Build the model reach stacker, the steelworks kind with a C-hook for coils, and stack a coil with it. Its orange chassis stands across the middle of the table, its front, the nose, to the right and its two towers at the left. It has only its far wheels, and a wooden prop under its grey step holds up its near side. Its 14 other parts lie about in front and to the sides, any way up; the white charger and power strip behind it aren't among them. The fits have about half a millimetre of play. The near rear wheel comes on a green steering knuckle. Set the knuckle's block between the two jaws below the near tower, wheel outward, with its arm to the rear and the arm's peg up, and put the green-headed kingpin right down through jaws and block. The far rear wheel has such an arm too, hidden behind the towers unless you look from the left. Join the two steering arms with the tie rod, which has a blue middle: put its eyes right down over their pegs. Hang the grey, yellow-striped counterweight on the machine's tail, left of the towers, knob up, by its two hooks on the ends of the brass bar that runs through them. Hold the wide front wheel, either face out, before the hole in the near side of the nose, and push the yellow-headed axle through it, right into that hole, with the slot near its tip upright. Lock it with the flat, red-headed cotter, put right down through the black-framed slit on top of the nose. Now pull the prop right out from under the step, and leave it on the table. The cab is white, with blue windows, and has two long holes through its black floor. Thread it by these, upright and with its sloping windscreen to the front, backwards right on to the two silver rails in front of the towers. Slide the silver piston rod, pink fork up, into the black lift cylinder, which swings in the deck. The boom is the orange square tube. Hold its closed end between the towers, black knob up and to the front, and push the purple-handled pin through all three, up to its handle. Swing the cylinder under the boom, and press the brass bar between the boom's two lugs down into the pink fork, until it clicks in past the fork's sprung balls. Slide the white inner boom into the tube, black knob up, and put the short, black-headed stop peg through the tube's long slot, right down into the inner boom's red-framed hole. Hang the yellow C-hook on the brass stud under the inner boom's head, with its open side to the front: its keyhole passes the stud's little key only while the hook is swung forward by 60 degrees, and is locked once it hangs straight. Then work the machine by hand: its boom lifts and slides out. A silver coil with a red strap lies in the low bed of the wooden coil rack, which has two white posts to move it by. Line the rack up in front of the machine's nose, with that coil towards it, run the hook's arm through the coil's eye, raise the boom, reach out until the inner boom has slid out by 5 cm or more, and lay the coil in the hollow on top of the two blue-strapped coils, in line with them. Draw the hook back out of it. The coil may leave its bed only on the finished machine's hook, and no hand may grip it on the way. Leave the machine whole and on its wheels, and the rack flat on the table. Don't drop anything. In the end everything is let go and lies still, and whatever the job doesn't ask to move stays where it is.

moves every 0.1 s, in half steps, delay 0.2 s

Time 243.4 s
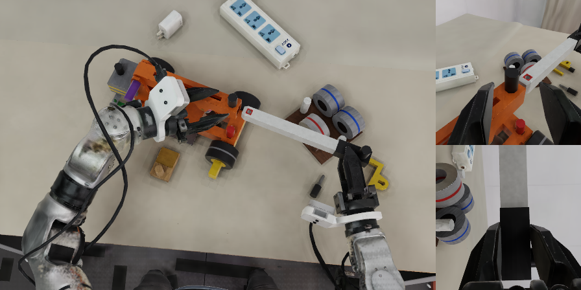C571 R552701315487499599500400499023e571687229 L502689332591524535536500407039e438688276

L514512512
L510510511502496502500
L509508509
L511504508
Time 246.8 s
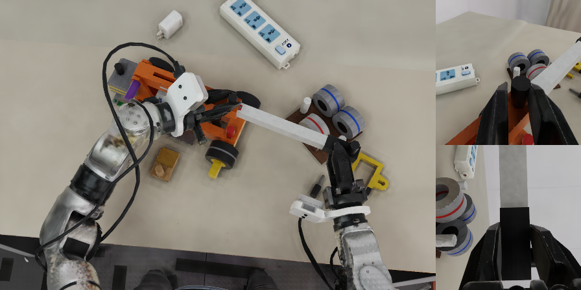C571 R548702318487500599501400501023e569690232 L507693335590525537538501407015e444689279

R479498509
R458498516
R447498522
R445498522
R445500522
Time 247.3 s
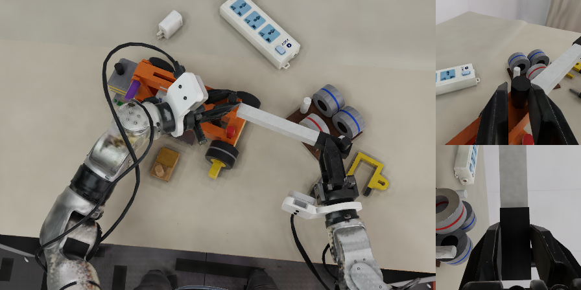C571 R544701320487501599501400501023e568692235 L507693335590525537538502407015e444689279

R442498520
R441498523
R441498523
R439498523
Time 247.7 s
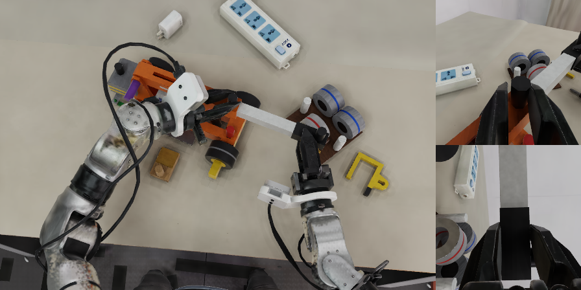C571 R534701324488501599501400501023e562697241 L507693335589525537538502408015e444689279

R440498521
R460498514
R462498514
R462498514
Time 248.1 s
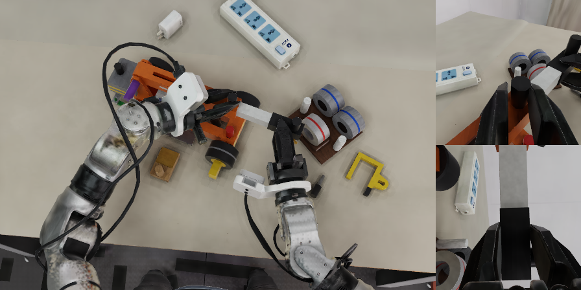C571 R525701328488501599501400501023e556700248 L507693336589525538538502408015e444689279

R460498514
R471498508
R475498508
R477496507
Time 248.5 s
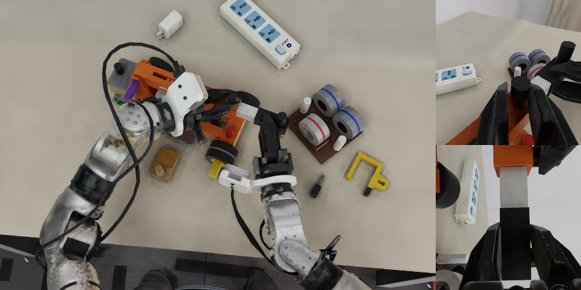C571 R520701330488501599501400501023e552701251 L507693336589525537538502408015e444689279

R477498507
R477498507
R479498507
R479498505
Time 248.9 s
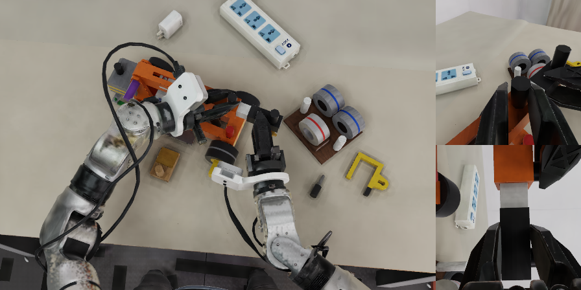C571 R517701331488501599500400501023e550702253 L507693336589525537538502408015e444689279

R479496505
R484498504
R488498502
R490496501
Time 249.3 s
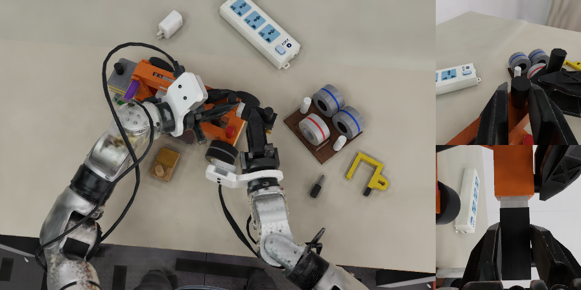C571 R515701332488501599500400501023e548702254 L507693336589525537538502408015e444689279

R490496501
R490498501
R492498501
R494498499
R494498499
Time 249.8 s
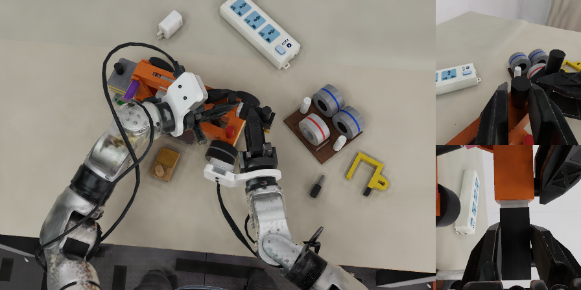C571 R514701332488501599500400501023e548702255 L507693336589525537538502408015e444689279

R494498499
R496498501
hold
hold
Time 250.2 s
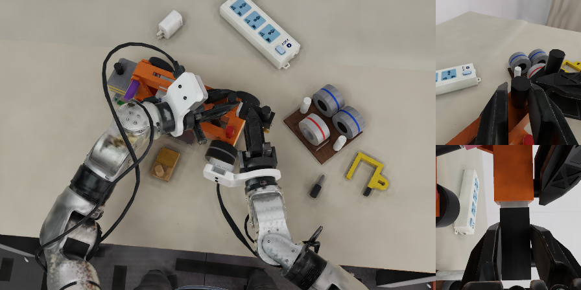C571 R514701332488501599500400500023e547702255 L507693336589525537538502408015e444689279

R498498500500498502514 L500500500500500500514
R498500498500498502512 L500500500500500500512
R502500500500500502508 L500500502500498500509
R506502501 L499500504
R506502501 L499500504
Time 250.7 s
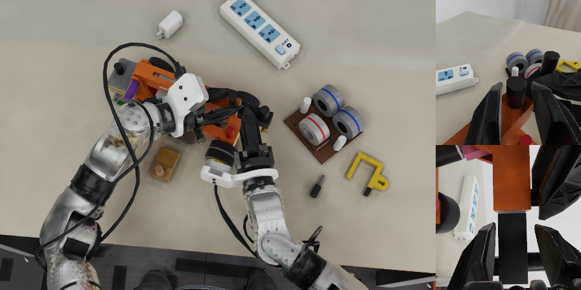C571 R512701332484500599500400500033e547702255 L507693335590525536537502407025e444689279

R506502501
R507502489 L488498498
R507502479500502498500 L479494495
R506500471 L470488488
